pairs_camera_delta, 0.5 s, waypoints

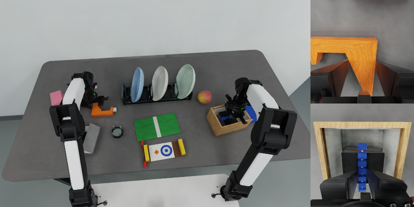R 380 65 921, 0 55 83, -27 -80 53, 16. L -330 24 1006, 2 56 83, -100 9 -4, 46. Camera 878, -1 -55 -83

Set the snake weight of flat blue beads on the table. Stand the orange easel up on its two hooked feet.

R: position x=-9 y=-42 z=-73 rotation rx=+0.0 ry=-0.9 rz=-1.6 grip=-16 | L: grip=-15
